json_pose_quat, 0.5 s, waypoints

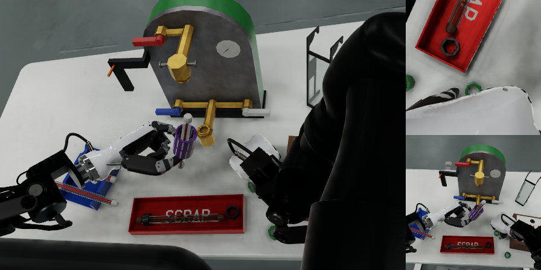R 346 -111 9, -15 20 -97, 86 51 -3, 39, tips -42 120 189, -44 177 205, -49 122 152, -69 128 142, -89 134 133. L 355 6 126, -2 -99 -12, 100 -2 1, 13, tips 37 103 197, 40 153 209, 44 111 154, 66 116 149, 87 119 142. Camera 6 -209 714, 53 25 -81, 13 -97 -22
{"right": {"position": [0.346, -0.111, 0.009], "rotation": [0.114, -0.491, -0.862, -0.050], "gripper": 0.039, "thumb": [-0.042, 0.120, 0.189], "index": [-0.044, 0.177, 0.205], "middle": [-0.049, 0.122, 0.152], "ring": [-0.069, 0.128, 0.142], "little": [-0.089, 0.134, 0.133]}, "left": {"position": [0.355, 0.006, 0.126], "rotation": [0.466, 0.536, 0.520, -0.474], "gripper": 0.013, "thumb": [0.037, 0.103, 0.197], "index": [0.040, 0.153, 0.209], "middle": [0.044, 0.111, 0.154], "ring": [0.066, 0.116, 0.149], "little": [0.087, 0.119, 0.142]}}

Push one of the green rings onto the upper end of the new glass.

{"right": {"position": [0.347, -0.110, 0.009], "rotation": [0.110, -0.491, -0.863, -0.052], "gripper": 0.007, "thumb": [-0.042, 0.126, 0.188], "index": [-0.045, 0.171, 0.205], "middle": [-0.049, 0.122, 0.151]}, "left": {"position": [0.355, 0.005, 0.126], "gripper": 0.000}}
